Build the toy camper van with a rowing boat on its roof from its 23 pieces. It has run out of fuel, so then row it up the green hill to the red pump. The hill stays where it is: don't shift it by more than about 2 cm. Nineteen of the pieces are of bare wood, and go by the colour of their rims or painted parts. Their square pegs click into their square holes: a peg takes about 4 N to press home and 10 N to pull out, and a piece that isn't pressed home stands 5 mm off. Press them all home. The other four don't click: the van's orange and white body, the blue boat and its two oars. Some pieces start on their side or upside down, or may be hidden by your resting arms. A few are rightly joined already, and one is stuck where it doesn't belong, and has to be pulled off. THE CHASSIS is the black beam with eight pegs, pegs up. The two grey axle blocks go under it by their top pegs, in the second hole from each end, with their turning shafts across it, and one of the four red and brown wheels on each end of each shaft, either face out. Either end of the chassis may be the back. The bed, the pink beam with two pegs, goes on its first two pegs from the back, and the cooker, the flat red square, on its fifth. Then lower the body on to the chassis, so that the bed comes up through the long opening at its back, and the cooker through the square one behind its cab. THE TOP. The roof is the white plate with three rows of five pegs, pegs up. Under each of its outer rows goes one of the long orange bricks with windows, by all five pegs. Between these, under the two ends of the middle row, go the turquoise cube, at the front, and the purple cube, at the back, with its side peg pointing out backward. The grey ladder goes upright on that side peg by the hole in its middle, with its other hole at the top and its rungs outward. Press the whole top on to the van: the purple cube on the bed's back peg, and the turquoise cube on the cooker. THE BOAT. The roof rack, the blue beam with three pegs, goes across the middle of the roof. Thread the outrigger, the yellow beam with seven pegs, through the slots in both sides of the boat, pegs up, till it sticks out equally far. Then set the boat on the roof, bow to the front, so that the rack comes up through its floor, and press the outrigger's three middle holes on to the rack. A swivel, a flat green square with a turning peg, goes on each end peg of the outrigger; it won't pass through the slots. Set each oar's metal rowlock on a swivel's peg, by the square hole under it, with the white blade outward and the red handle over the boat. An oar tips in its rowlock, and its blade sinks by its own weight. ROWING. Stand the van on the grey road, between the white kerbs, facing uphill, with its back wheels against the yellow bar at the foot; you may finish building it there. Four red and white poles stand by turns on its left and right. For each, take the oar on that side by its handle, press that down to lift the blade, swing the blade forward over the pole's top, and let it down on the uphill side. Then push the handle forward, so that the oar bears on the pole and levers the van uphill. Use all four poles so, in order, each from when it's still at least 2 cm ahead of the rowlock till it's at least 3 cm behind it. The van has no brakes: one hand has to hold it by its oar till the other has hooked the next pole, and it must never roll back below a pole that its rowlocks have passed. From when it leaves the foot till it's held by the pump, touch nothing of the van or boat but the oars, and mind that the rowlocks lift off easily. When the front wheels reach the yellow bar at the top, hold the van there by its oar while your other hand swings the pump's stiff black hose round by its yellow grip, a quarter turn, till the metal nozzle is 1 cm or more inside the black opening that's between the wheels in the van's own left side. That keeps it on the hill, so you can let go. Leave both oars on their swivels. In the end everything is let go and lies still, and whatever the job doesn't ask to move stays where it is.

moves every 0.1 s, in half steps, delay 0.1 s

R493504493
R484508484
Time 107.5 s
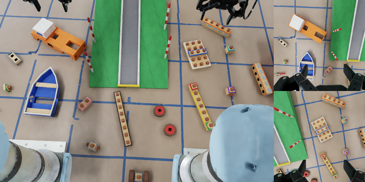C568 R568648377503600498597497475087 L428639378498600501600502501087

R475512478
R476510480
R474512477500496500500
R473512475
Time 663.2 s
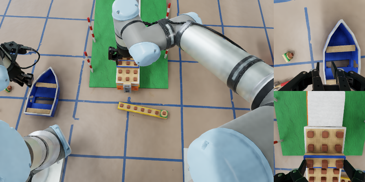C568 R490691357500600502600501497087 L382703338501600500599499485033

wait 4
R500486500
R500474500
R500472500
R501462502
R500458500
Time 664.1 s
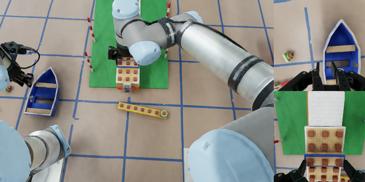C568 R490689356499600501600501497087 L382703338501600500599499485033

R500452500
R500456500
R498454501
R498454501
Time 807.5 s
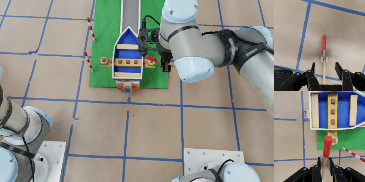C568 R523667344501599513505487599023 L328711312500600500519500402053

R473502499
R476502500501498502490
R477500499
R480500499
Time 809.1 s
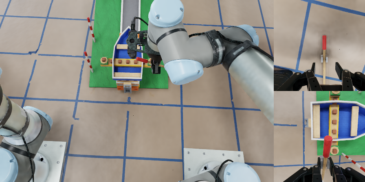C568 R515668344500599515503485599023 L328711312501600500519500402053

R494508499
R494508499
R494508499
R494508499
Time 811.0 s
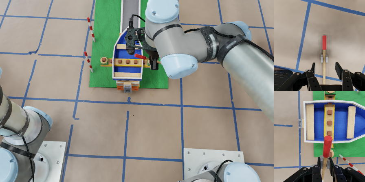C568 R514671349501599514503486599023 L328711312501600500519500402053

R500506522
R501506519
R501504519
R501504516
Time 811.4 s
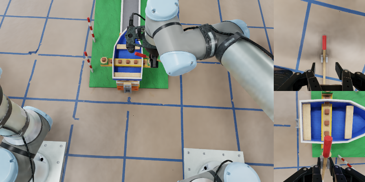C568 R514672352501599514503486599023 L328711312501600500519500402053

R502502513
R501504509
R500504507
R501506504
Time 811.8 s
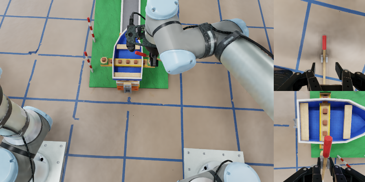C568 R514672353501599514503486599023 L328711312501600500519500402053

R501506504
R501506504
R502508503
R501510502
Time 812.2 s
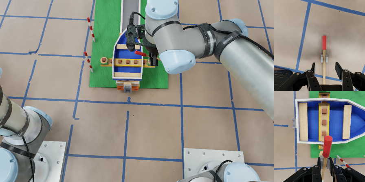C568 R514673354501599515503485599023 L328711312501600500519500402053

R501510502
R501510502
R501510502
R501508502
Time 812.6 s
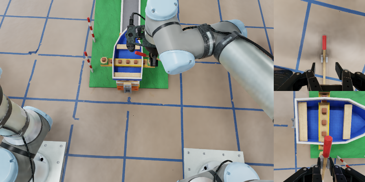C568 R514674354501599515503485599023 L328711312501600500519500402053

R501508502
R501508502
R501506502
R501506502
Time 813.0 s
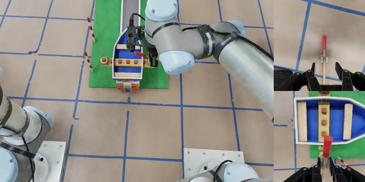C568 R514675354501599515503485599023 L328711312501600500519500402053

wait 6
R501504502
R501504502
R501504502
R500506500
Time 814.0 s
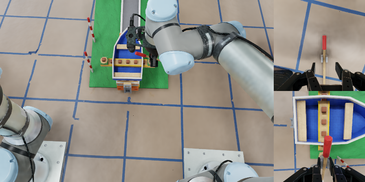C568 R514676355501599514503485599023 L328711312501600500519500402053

R500506500
R500506500
R500506500
R500506500
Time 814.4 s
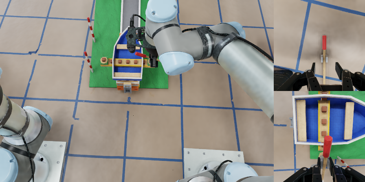C568 R514676355501599514503485599023 L328711312501600500519500402053

R500506500
R498506501
R498504501
hold
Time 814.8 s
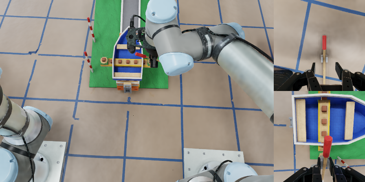C568 R514677355501599515503485599023 L328711312501600500519500402053

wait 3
R500502500
R500504500
R500506500
R500508500
R500508500
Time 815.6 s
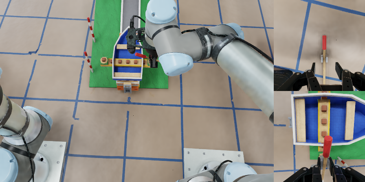C568 R514678355501599515503485599023 L328711312501600500519500402053

R501506502
R500504500
hold
hold
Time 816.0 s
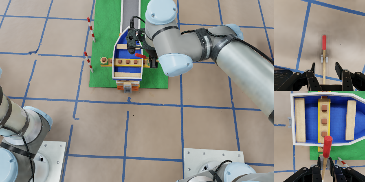C568 R514679355501599515503485599023 L328711312501600500519500402053

hold
R500500500500498500521
R500500500500498500521
R500500500500498500521
R500500500500500500521
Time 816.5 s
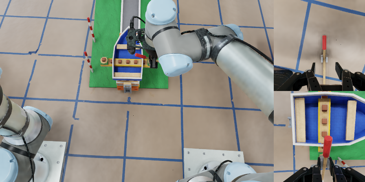C568 R514679355501599515502485599026 L328711312501600500519500402053

R500500500500500500514
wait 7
R502488499
R501476497
R501474497
